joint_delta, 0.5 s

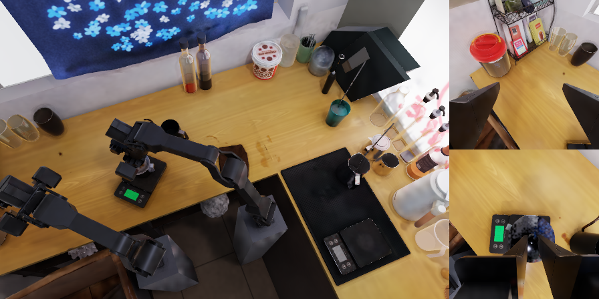R joints 49 114 111 -61 0 0, 317 152 184, 29 33 -90, 75 -66 0, 11. L joints 45 69 74 -44 0 0, 248 461 291, 55 56 -62, 71 -70 -1, 86. Camera -195 17 1143, 40 -15 -90, -36 -93 0

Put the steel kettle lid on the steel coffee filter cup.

R500494487509500500519
